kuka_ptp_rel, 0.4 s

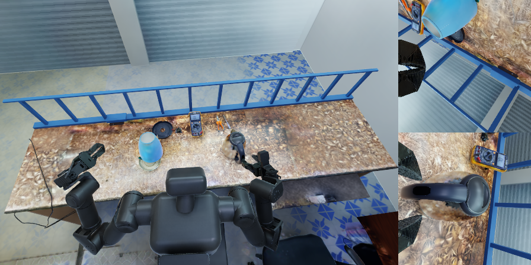R joints 20 -21 -41 -162 7 89 66, 331 -360 183, 74 23 -63, 29 -96 0, 56. L joints 13 32 64 -145 174 -33 86, 359 440 349, 85 -23 -47, 52 53 67, 0. Camera -157 -43 1292, 52 -3 -85, -4 -100 0

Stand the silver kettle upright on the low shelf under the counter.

R: PTP_REL {A1 -0.70, A2 0.77, A3 3.47, A4 0.08, A5 4.65, A6 0.00, A7 1.40}
R: GRIP(55.2)
